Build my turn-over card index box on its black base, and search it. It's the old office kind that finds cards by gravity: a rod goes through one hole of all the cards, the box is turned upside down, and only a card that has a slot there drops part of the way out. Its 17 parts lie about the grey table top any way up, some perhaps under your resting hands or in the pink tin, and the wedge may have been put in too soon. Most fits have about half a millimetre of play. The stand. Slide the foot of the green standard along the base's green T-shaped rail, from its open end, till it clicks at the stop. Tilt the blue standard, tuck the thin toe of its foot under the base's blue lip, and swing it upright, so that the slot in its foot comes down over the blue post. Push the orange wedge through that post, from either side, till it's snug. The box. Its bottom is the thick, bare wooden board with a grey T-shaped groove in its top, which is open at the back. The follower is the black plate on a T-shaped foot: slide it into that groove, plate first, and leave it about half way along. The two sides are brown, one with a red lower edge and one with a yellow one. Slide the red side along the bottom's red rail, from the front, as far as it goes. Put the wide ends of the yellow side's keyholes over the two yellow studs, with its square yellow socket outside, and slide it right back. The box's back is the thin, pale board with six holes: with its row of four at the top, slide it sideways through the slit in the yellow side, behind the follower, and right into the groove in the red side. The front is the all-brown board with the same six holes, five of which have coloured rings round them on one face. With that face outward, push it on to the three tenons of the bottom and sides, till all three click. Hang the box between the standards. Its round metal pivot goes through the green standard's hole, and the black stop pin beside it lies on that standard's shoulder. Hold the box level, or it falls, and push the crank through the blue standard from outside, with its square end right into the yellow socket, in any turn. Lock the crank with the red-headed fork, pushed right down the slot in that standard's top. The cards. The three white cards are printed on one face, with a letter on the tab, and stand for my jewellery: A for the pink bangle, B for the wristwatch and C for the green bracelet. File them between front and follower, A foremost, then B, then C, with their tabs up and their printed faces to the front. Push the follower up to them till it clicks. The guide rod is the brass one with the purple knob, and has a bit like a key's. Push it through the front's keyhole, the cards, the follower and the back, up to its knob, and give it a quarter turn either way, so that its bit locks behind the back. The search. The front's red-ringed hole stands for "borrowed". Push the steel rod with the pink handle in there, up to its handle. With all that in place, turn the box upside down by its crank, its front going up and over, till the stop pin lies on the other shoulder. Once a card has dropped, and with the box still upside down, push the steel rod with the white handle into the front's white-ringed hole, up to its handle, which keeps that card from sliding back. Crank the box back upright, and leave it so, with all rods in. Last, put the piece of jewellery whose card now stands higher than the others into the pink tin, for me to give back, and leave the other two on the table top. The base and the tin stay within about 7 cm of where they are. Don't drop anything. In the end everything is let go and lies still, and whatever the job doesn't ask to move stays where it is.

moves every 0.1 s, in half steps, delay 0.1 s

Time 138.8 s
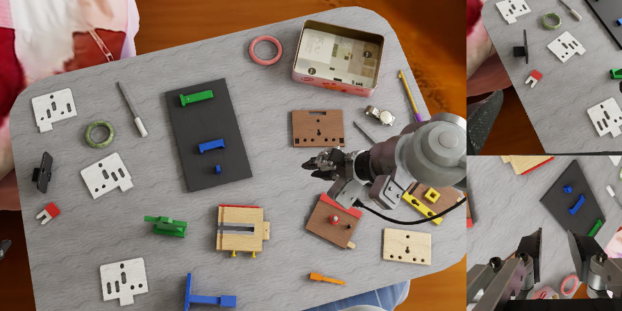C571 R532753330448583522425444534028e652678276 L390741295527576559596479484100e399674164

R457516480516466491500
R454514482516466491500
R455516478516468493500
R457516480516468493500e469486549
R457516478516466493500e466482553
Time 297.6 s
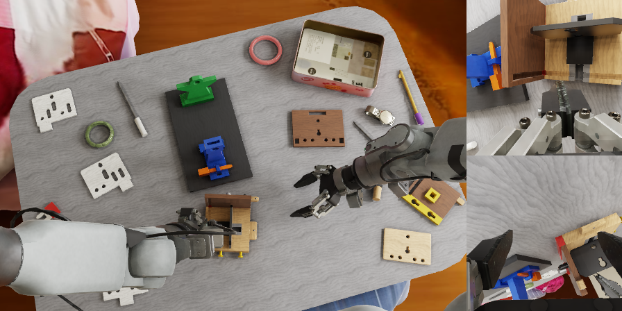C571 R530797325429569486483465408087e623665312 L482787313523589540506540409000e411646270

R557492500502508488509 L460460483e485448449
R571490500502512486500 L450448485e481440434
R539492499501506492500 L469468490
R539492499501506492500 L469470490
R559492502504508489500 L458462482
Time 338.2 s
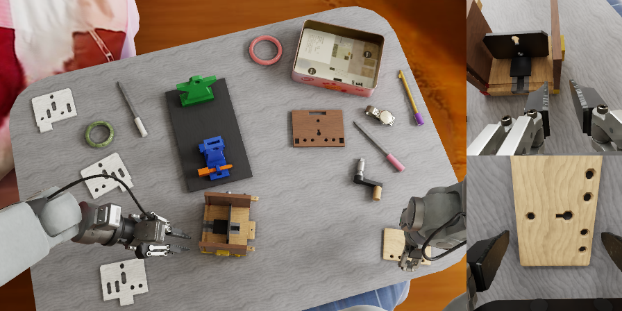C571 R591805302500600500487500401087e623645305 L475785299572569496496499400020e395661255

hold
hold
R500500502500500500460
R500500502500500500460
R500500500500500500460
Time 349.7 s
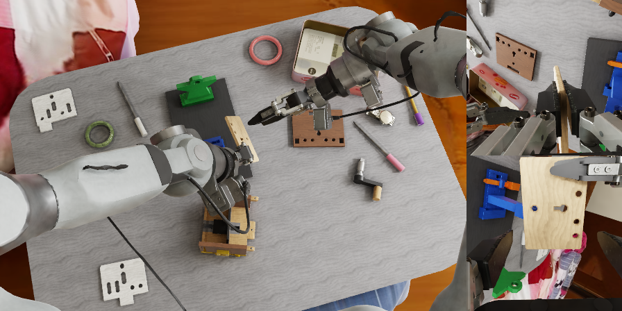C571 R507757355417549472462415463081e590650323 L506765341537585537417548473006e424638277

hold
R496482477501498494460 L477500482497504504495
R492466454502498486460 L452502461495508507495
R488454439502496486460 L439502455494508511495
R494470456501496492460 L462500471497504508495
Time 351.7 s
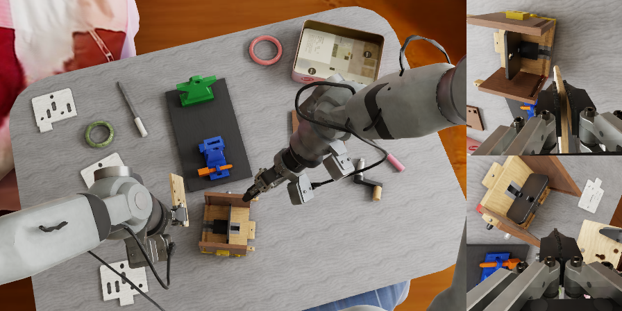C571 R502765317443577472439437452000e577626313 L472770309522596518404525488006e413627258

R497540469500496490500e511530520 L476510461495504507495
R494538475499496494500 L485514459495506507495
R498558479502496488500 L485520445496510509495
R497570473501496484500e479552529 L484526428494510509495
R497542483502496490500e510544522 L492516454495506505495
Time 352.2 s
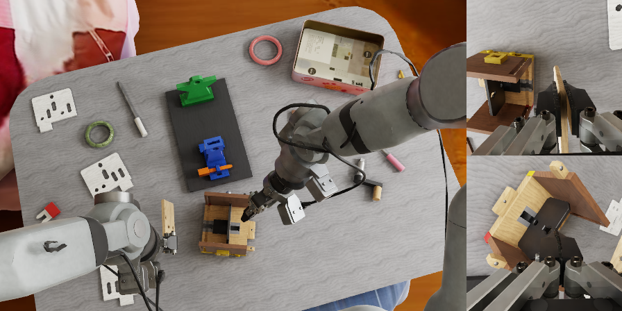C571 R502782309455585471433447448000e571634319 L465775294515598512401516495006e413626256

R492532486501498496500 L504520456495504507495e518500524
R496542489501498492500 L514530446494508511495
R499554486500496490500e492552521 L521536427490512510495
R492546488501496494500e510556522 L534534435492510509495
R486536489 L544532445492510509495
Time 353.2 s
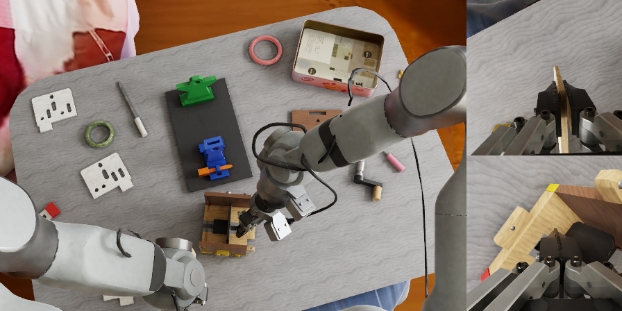C571 R499799305463589472430454445000e573654327 L476787273501600502400501507006e426635277

R500512498 L526514490498504502495
R500506498e518520503 L513510496
R502506500e524520504 L506510501e483528503
R504508501 L501512506e474532499
R506508501 L503512505
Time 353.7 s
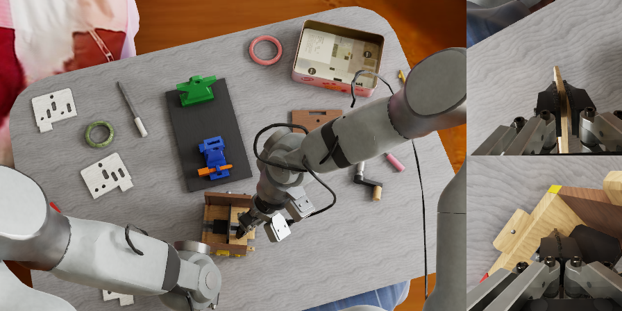C571 R499800305463588471431453445000e575657327 L480790272499600501400499509006e426643281

R508510501 L501512506
R510512502 L501512506
R511512504e514516502 L501512506e486524501
R511514504e516516503 L501508504e480524497
R512514502 L502504502
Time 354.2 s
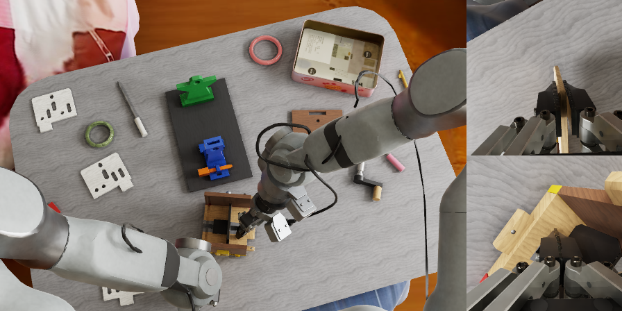C571 R499800305462588471431452446000e577658328 L480793273500600501400499509006e423647282

R511512504
R511512504
R511514504
R511514504
R512512502
R511512504
R511512504
R511514504
R511514504
R511512504
R511512504
R511512504
R511512504 L501498504498498500506
R511514504 L503498509
R512514502 L503498517
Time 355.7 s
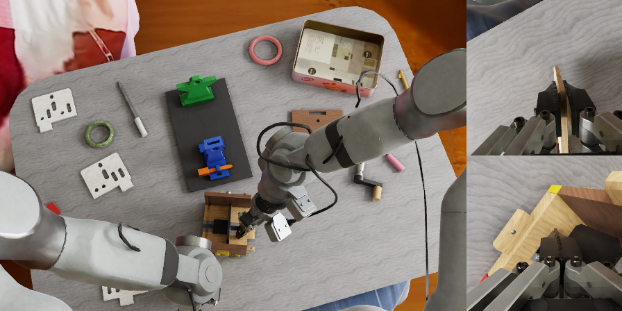C571 R499800305462588471431452446000e578659328 L480793274500600500400500509006e422649282

R511512504 L501498516
R511512504 L502498513e491510496
R511514504 L502498513e489512496
R511512504 L504500513
R511512504 L502500513
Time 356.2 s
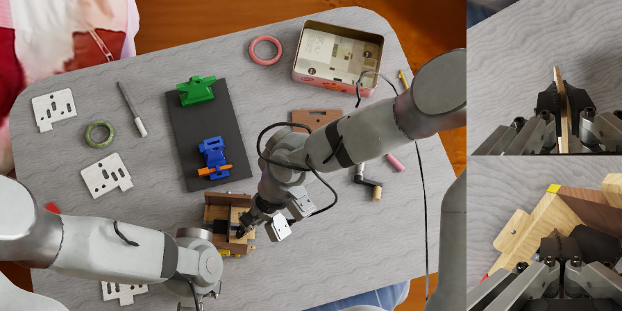C571 R499800305462588471431452446000e578659328 L480793277500600500400500509006e421650281

R511514504 L501500506
R511512504
R511512504
R511514504
R511512504
R511512504
R511514504
R512514502
R511512504
R511512504
R511512504
R511512504
R511514504
R511514504 L502500513
R511512504 L504500523
R511512504 L503500529500498500500
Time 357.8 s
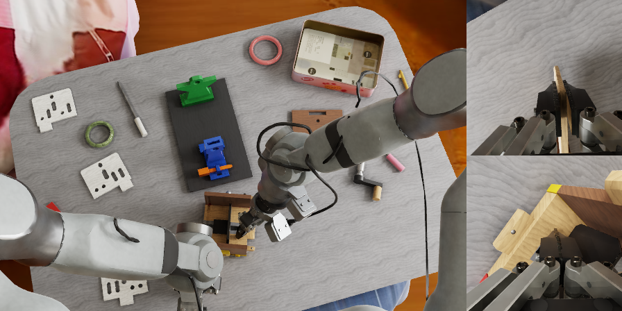C571 R499800305462588471431452446000e578659328 L480793278499600499400500509006e421650281

R511512504 L503500529
R512514502 L502500535
R512514502 L504500537
R512512502 L503500541506498501500e492512499
R512512502 L503498539506498501500e490512498
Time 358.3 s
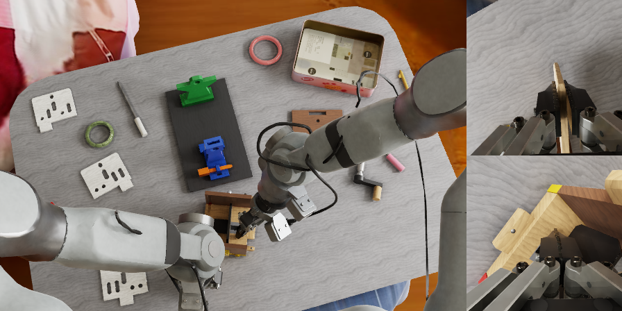C571 R499800305462588471431452446000e578659328 L481793280499600496400500508006e422650282

R512514502 L504498533
R512514502 L502500513
R512512502 L501500506
R512512502
R512514502
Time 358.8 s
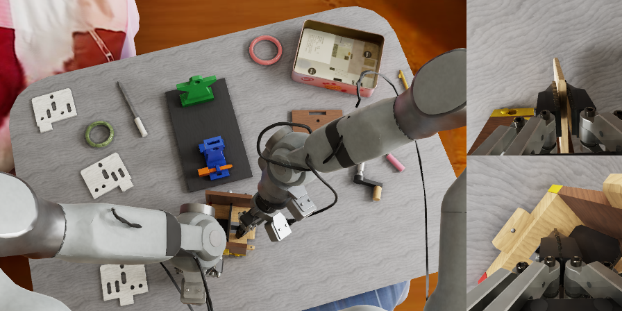C571 R499800305462588471431452446000e578659328 L481793286499600499400499507006e421651282

R512512502
R512512502
R512514502
R512514502
R512512502
R512512502
R512514502
R512512502
R512512502
R512514502
R512514502 L502500511
R512512502 L502500523
R512512502 L503500529
R512514502 L502500533
R512514502 L503500529
R512512502 L504500525e492510499
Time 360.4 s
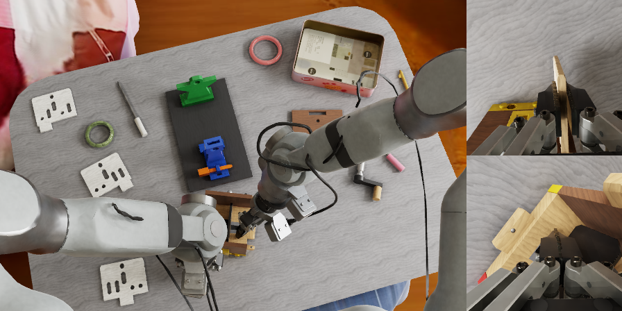C571 R499800305462588471431452446000e578659328 L481793289499600498400499508006e421652282

R512512502 L504500525e491512496
R512512502 L503500529
R512512502 L504498533
R512514502 L504498533
R512514502 L504498525
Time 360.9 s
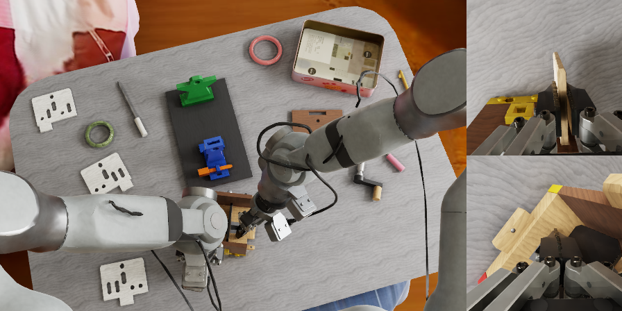C571 R499800305462588471431452446000e578659328 L481793291499600497400499508006e420653282

R512512502 L504498523
R512512502 L503498517
R512512502 L503498517
R512512502 L503498517
R512514502 L503498517
R512514502 L503498517
R512512502 L503498517
R512512502 L503498517
R512512502 L503498517
R512512502 L503498517
R512514502 L503498517
R512512502 L503498517
R512512502 L501500508502500500514
R512514502 L500500500500500500512
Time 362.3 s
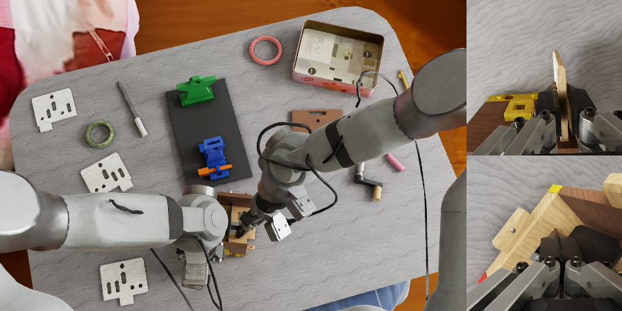C571 R499800305462588471431452446000e578659328 L482793293499600498400499508008e421653282

R512512502 L497502491498500500508
R512512502 L493502493
R512514502 L493474495
R512512502 L495448495
R512512502 L495434503
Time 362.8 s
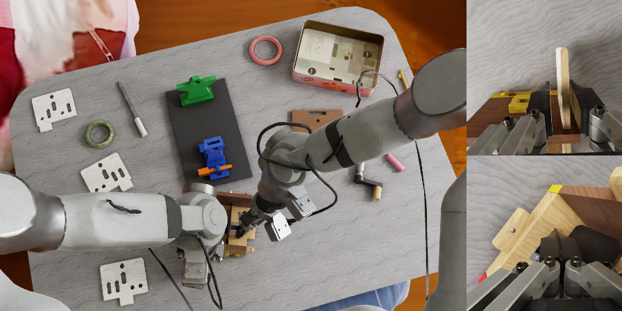C571 R499800305462588471431452446000e578659328 L482790292500600497400500508017e420652281

R512514502 L495432503
R512514502 L494460501
R512512502 L494486501
R512512502 L493500495
R512512502 L492500497
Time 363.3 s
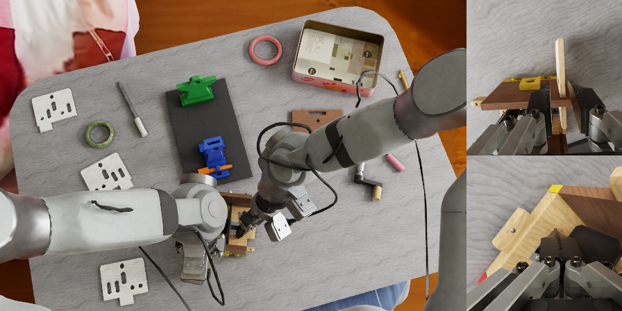C571 R499800305462588471431452446000e578659328 L482780293500600498400500508017e419644277

R512512502 L492500497
R512514502 L492500497
R512514502 L492500497
R512512502 L492500497
R512512502 L494502497
R512512502 L496502497
R512512502
R512514502
R512514502
R512512502 L499476526512502500505
R512512502 L502450555523504498505
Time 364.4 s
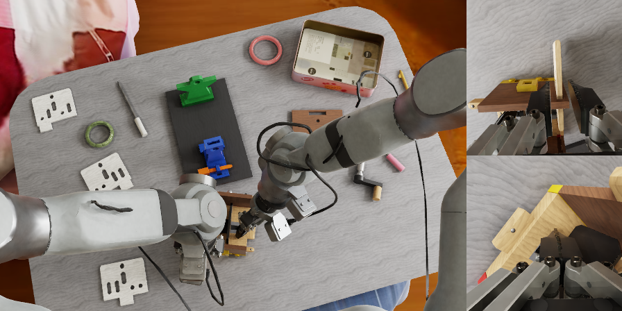C571 R499800305462588471431452446000e578659328 L482779294499600499400499508018e419643276

R512514502 L504466547519502497500
R512512502 L504496525508500499500
R512512502 L503510509502500498500
R512514502 L502512511
R512514502 L502512513504500499500
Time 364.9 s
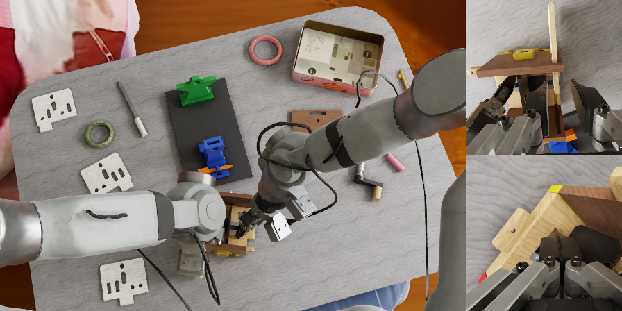C571 R499800305462588471431452446000e578659328 L482775301500600509400499510022e417641274

R512512502 L502510513
R512512502 L502506502
R512512502 L502504502
R512512502
R512514502
R512514502
R512512502
R512512502
R512512502
R512512502
R512514502
R512514502
R512512502
R512512502
R512512502 L500516500
R512512502 L502528502
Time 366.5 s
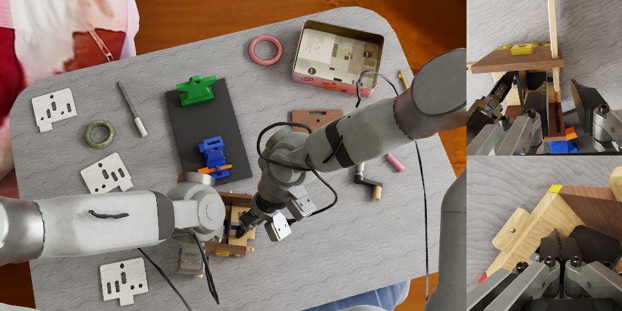C571 R499800305462588471431452446000e578659328 L482777303500599511400499510022e418642275

R512514502 L500526498
R512514502 L500520500
R512512502 L500518502
R512512502 L500518502
R512512502 L500516502
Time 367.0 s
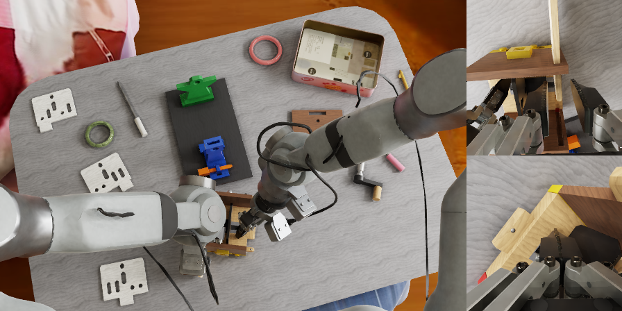C571 R499800305462588471431452446000e578659328 L482783304500599511401499510022e419646278

R512514502 L500510500
R512514502 L500510500
R512512502 L500514502
R512512502 L500512500
R512512502 L500506500
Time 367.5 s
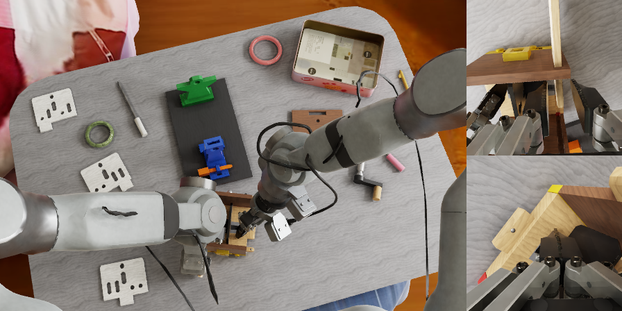C571 R499800305462588471431452446000e578659328 L482786304500599511400499510022e419648279

R512512502
R512514502
R512514502
R512512502
R512512502
R512512502
R512514502
R512514502
R512512502
R512512502
R512514502
R512512502
R512512502 L500500500500500500479
R512514502 L500500500500500500479
R512514502 L500500500500500500488
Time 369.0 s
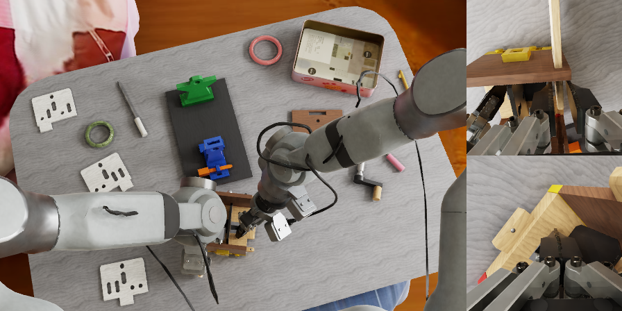C571 R499800305462588471431452446000e578659328 L482787304500599511400499510009e420649280

R512512502 L500500500500500500495
R512512502 L500500500500500500495
R512512502 L500500500500500500495
R512514502
R512514502
R512512502
R512512502
R512512502
R512512502
R512514502
R512514502
R512512502
R512512502
R512514502
R512514502
R512512502
R512512502 L499500504496500501505
R512512502 L500500510489500502500
R512514502 L501500518490500500500
R512514502 L501500527494500501500
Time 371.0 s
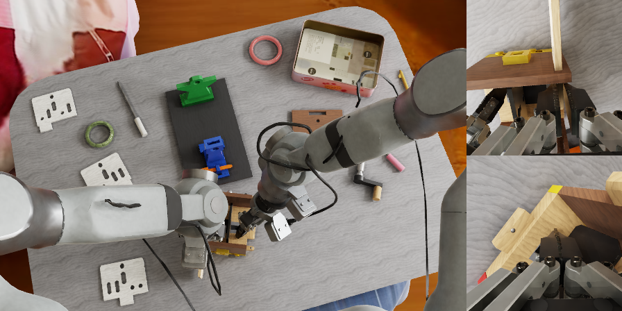C571 R499800305462588471431452446000e578659328 L482787305500600506401499510006e421649281

R512512502 L502500523
R512512502 L502500523
R512512502 L501500514498498500500e494514501
R512512502 L501500516e492516501
R512514502 L501500516498500500500
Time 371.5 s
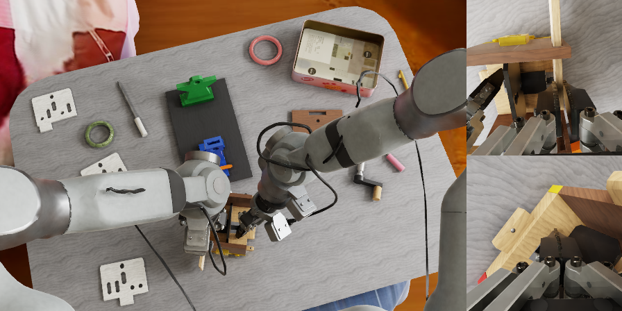C571 R499800305462588471431452446000e578659328 L483787309499600503401499510006e422650282

R512514502 L501498516
R512512502 L500498510
R512512502 L499498504
R512512502
R512514502
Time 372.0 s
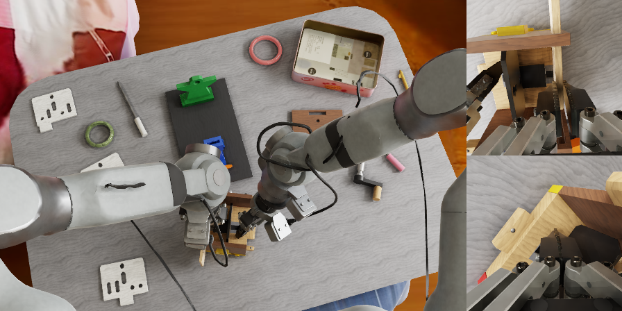C571 R499800305462588471431452446000e578659328 L483787311500600502401499511006e422651283

R512514502
R512512502
R512512502
R512512502
R512514502
R512514502
R512512502
R512512502
R512514502
R512512502 L502502511
R512512502 L502502521498500500500
R512514502 L501500518
R512514502 L501500518
R512512500 L503502517
R512512500 L503502519e499518504
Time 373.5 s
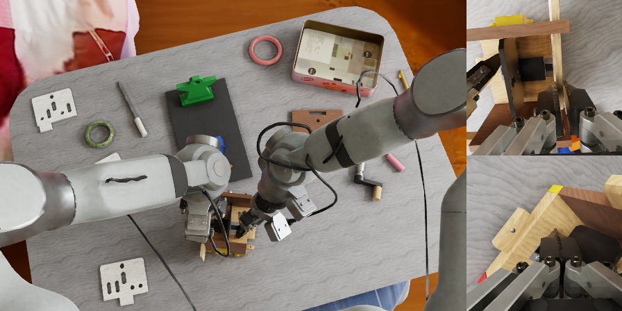C571 R499800305462588471431452446000e578659328 L483787315500600501401500511006e423652284

R512512502 L501502516498500502500e497520504
R512512502 L503502517
R512514500 L503502519
R512514500 L502502513
R512512502 L501502504
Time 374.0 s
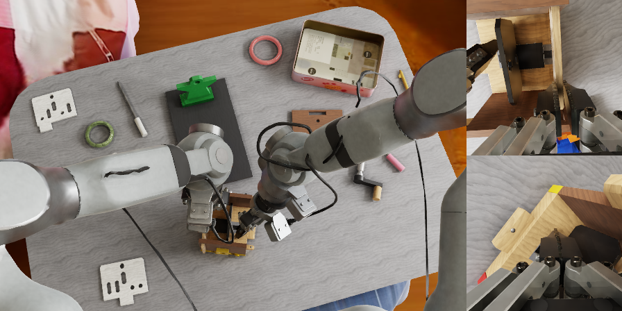C571 R499800305462588471431452446000e578659328 L484787319499600500401499510006e424655285

R512512502
R512512500
R512514500
R512514502
R512512502
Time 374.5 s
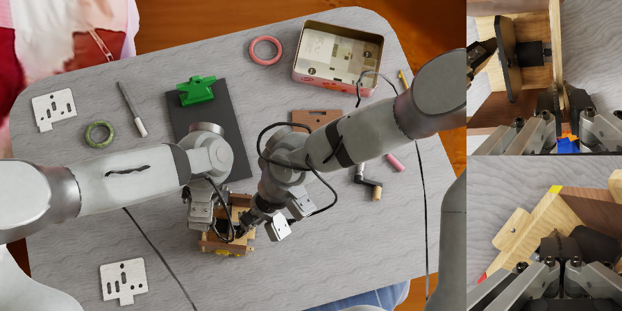C571 R499800305462588471431452446000e578659328 L484787319499600500401499510006e424655285

R512512500
R512514500
R512514502
R512512502
R512512500
R512514500
R512514502
R512512502 L499500504
R512512500 L501500508
R512512500 L500500512
R512514502 L501500514
R512514502 L502500513
R512512500 L500500512e496514501
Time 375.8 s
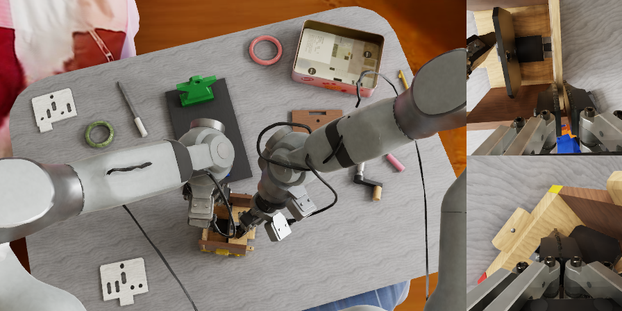C571 R499800305462588471431452446000e578659328 L484787321499600500401499511006e425655286

R512512500 L501500506e494514501
R512512502
R512514502
R512514500
R512512500
R512512502
R512514502
R512512500
R512512500
R512514502
R512514502
R512512500
R512512500
R512514502 L500500500500500500514
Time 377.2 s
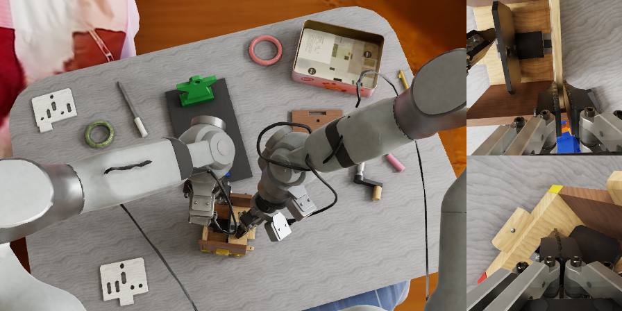C571 R499800305462588471431452446000e578659328 L484787322499600500401499511006e424657286

R512512502 L498500498500500500512
R512512500 L498500498500500500509
R512514500
R512514502 L501480496
R512512502 L501462496
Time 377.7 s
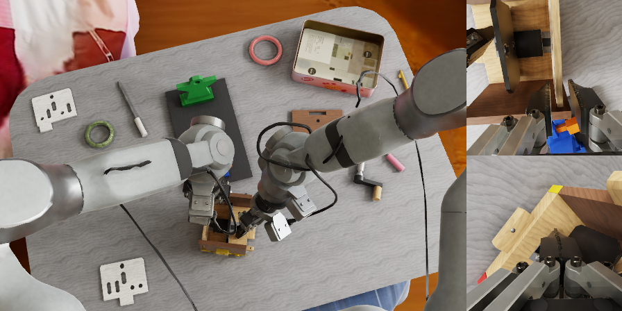C571 R499800305462588471431452446000e578659328 L484787322499600500401499510017e424656286

R512512500 L502448500
R512514500 L502448500
R512512502 L500468500
R512512502 L498488500
R512514500 L499498496
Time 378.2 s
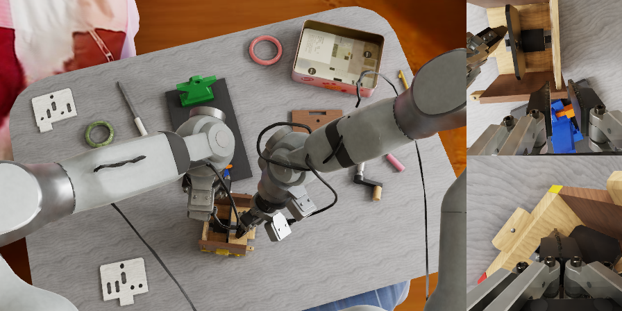C571 R499800305462588471431452446000e578659328 L485778322499600501401499510017e423651283

R512514500 L499498496
R512512502 L499498496
R512512502 L499498496
R512514500
R512514500
R512512502
R512512502
R512514500
R512514500
R512512502
R504502499
R497490495
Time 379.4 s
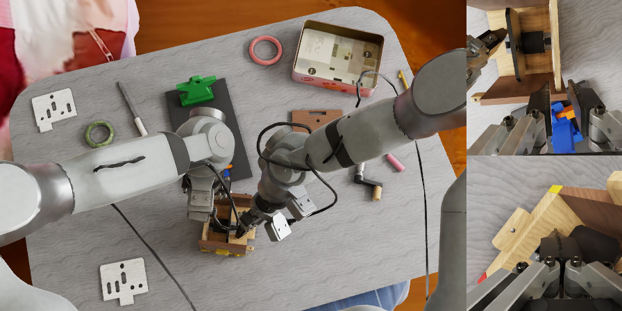C571 R499800305462588471431452446000e578658327 L484778322499600500401499511017e423650283

R506464503
R515440509
R510460512
R504488503
R503500494
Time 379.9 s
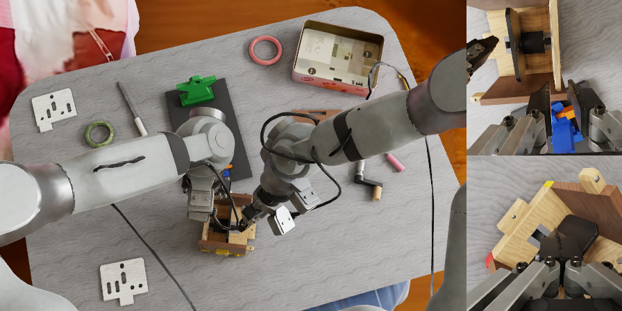C571 R501793307463589472431454445000e581652326 L484778322499600500401499511017e423650283

R501500494
R501500496
hold
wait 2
R512466512509492494540
R523430529518484489540
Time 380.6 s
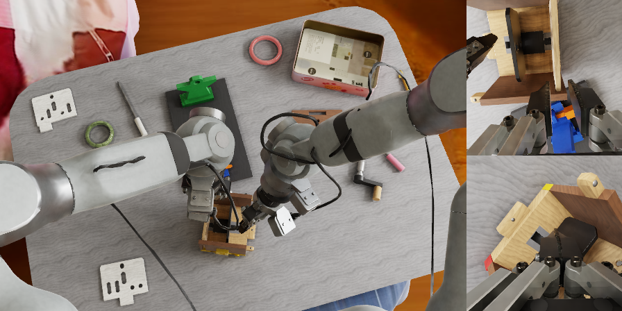C571 R502792307464589472430455444004e581650325 L484778322499600500401499511017e423650283

R528416548522478488540
R535426555525476486540
R536446559523478486540
R537460555519480487540
R532470550516484489533
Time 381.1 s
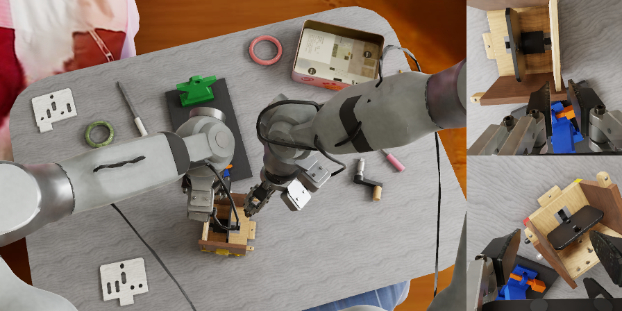C571 R511775318480597484439475425074e580633317 L484778322499600500401499511017e423650283

R531476552514484488520e474460477
R537480557515482486509e467462478
R537482557515484486500
R537486557512484488500
R538492560512482490500
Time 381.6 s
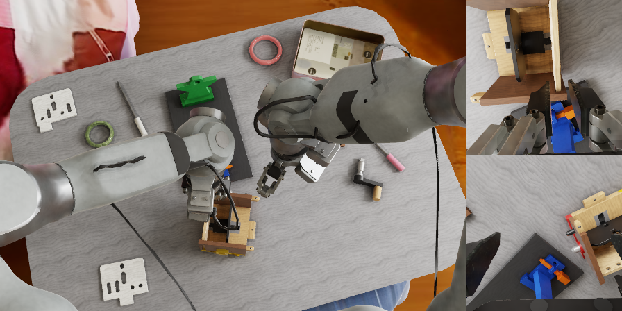C571 R519770330492599493449490415101e576625313 L484778322499600500401499511017e423650283

R538494560512484490500e472482487
R539500558507484493500e471486491
R541504564505482495500
R545508565502484498500
R527506541500490500500
